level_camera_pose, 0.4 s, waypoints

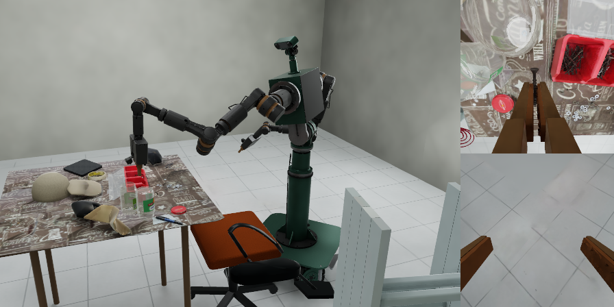R 87 1029 2893, -58 75 32, 51 3 86, 72. L -378 688 1650, -4 100 -3, -39 1 92, 2. Base. Head 58 40. Camera 846, 0 34 94, 100 0 0
R522757973442575532551503586072 L405672662496600497461501592002 B500500500 E500500

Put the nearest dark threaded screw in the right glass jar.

L396673651494600497460500592000 E499500
